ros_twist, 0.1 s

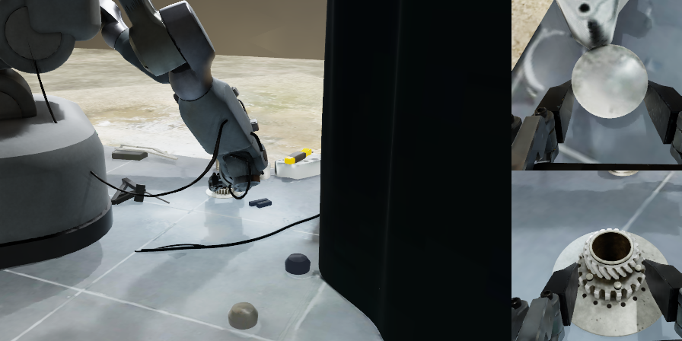R 370 31 29, 18 82 -55, 98 -21 1, 52. L 513 98 44, 56 -26 -79, -42 -91 0, 52. Camera -125 -1197 530, 41 85 -32, 90 -43 0

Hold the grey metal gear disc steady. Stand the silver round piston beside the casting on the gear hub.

right_twist: {linear: {x: 0.005, y: 0.010, z: 0.000}, angular: {x: 0.00, y: 0.00, z: 0.00}}
right_gripper: {position: 0.038}
left_twist: {linear: {x: 0.010, y: 0.008, z: 0.023}, angular: {x: 0.02, y: -0.03, z: -0.05}}
left_gripper: {position: 0.038}
